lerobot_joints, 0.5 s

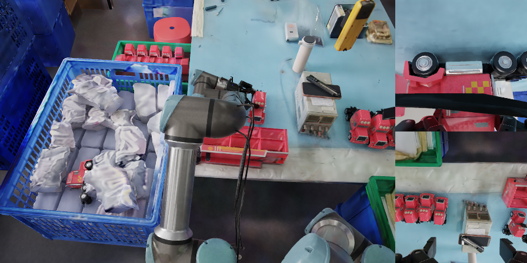R joints 44 -128 110 -94 -69 -42, 372 -285 439, 49 0 -87, 0 100 0, 88. L joints 85 -37 78 -128 -161 -265, 718 41 86, -10 -94 -33, 99 -12 4, 69. Camera -168 279 1123, 56 2 -83, 4 -100 0
{"right_j1.pos": 44.5, "right_j2.pos": -127.8, "right_j3.pos": 110.3, "right_j4.pos": -94.2, "right_j5.pos": -69.2, "right_j6.pos": -41.7, "right_grip.pos": 100, "left_j1.pos": 84.7, "left_j2.pos": -37.0, "left_j3.pos": 77.8, "left_j4.pos": -128.5, "left_j5.pos": -160.6, "left_j6.pos": -265.0, "left_grip.pos": 79}

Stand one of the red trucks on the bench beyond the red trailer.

{"right_j1.pos": 44.5, "right_j2.pos": -127.8, "right_j3.pos": 110.3, "right_j4.pos": -94.2, "right_j5.pos": -69.2, "right_j6.pos": -41.7, "right_grip.pos": 100, "left_j1.pos": 84.6, "left_j2.pos": -36.6, "left_j3.pos": 77.8, "left_j4.pos": -128.8, "left_j5.pos": -160.6, "left_j6.pos": -265.1, "left_grip.pos": 100}
